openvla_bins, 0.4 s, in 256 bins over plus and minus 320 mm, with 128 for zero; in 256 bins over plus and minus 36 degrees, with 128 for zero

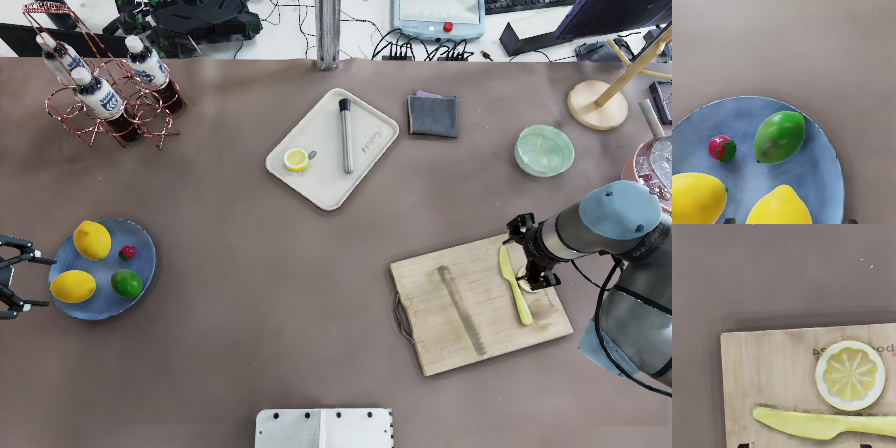R 373 75 772, -1 31 95, 21 93 -30, 75. L -543 111 698, 45 27 85, 8 94 -34, 75. Camera 816, 1 -35 -94

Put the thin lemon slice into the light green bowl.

130 130 126 127 129 131 217 128 128 128 128 128 128 220
